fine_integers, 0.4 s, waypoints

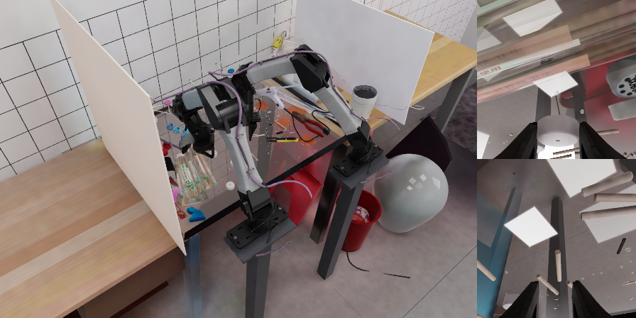R 327 21 39, -27 17 -95, -53 -85 0, 23. L 348 165 35, -17 -29 -94, 82 -58 3, 29. Camera -520 706 1072, 55 -42 -73, -61 -79 0
32673,2089,3878,-28970,8396,4704,2301,34784,16460,3540,26053,13452,-4253,2921

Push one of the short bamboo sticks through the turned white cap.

32623,2053,4088,-29024,8435,4706,2256,33916,16621,3336,26173,13626,-4768,2562
